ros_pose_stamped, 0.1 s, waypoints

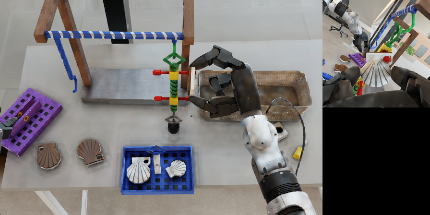R 394 -22 187, -1 100 2, 83 0 56, 46, tips -23 71 126, -21 125 118, -53 60 56. L 377 368 69, 57 -32 -76, 48 88 -1, 39, tips 4 58 128, 3 105 132, 42 40 58. Camera -3 -1 702, 55 5 -83, 6 -100 -2
right_pose: {position: {x: 0.3939, y: -0.0221, z: 0.1873}, orientation: {x: -0.325, y: -0.622, z: -0.628, w: 0.337}}
right_gripper: {position: 0.0459}
right_thumb: {thumb_x: -0.0226, thumb_y: 0.0709, thumb_z: 0.1255}
right_index: {index_x: -0.0214, index_y: 0.1253, index_z: 0.1175}
right_middle: {middle_x: -0.0533, middle_y: 0.0599, middle_z: 0.0565}
left_pose: {position: {x: 0.3773, y: 0.3684, z: 0.0686}, orientation: {x: 0.232, y: 0.909, z: -0.090, w: 0.335}}
left_gripper: {position: 0.0392}
left_thumb: {thumb_x: 0.0036, thumb_y: 0.0581, thumb_z: 0.1285}
left_index: {index_x: 0.0035, index_y: 0.1053, index_z: 0.1324}
left_middle: {middle_x: 0.0423, middle_y: 0.0404, middle_z: 0.0585}

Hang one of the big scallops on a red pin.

right_pose: {position: {x: 0.3931, y: -0.0101, z: 0.1853}, orientation: {x: -0.325, y: -0.626, z: -0.625, w: 0.335}}
right_gripper: {position: 0.0000}
right_index: {index_x: -0.0215, index_y: 0.1255, index_z: 0.1175}
right_middle: {middle_x: -0.0533, middle_y: 0.0599, middle_z: 0.0564}
left_pose: {position: {x: 0.3768, y: 0.3681, z: 0.0682}, orientation: {x: 0.234, y: 0.909, z: -0.091, w: 0.333}}
left_gripper: {position: 0.0449}
left_thumb: {thumb_x: 0.0034, thumb_y: 0.0590, thumb_z: 0.1284}
left_index: {index_x: 0.0033, index_y: 0.1044, index_z: 0.1322}
